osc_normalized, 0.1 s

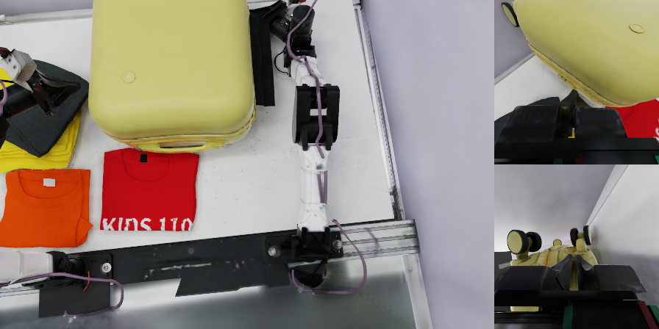R 672 -212 60, 75 66 -12, -16 0 -99, 9. L 440 220 175, 54 -79 -28, -81 -58 9, 0. Camera 66 -159 885, 20 -2 -98, -10 -100 0

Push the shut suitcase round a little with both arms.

[-0.011, 0.003, -0.017, 0.001, 0.006, -0.011, 0.82, -0.016, -0.005, -0.051, 0.001, -0.006, -0.017, 1.00]
